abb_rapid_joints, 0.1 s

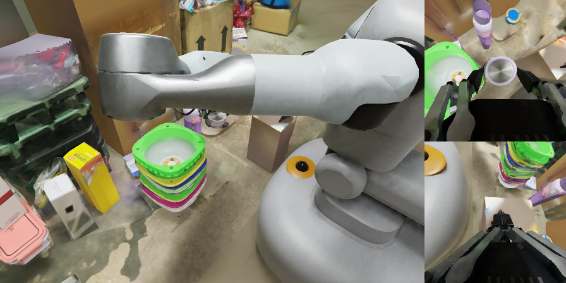R joints -2 12 -85 118 20 1 -6, 266 -133 265, 26 66 -70, 96 -13 24, 0. L joints -41 -45 98 -120 -116 22 -34, 409 68 347, 31 -29 -91, -63 -78 4, 68. Camera -55 651 1053, 42 -51 -74, -77 -64 0
T_ROB_R: MoveAbsJ [-1.9,12.4,-84.6,118.0,20.2,1.4,-5.6], vmax, fine, tool0;
T_ROB_R: g_MoveTo 0.0;
T_ROB_L: MoveAbsJ [-40.7,-45.0,98.3,-119.9,-116.2,22.1,-33.6], vmax, fine, tool0;
T_ROB_L: g_MoveTo 68.1;

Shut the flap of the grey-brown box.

T_ROB_R: MoveAbsJ [-3.3,11.5,-82.7,118.5,20.0,0.7,-6.6], vmax, fine, tool0;
T_ROB_L: MoveAbsJ [-39.3,-48.7,97.4,-121.2,-114.5,20.5,-34.5], vmax, fine, tool0;
T_ROB_L: g_MoveTo 27.9;
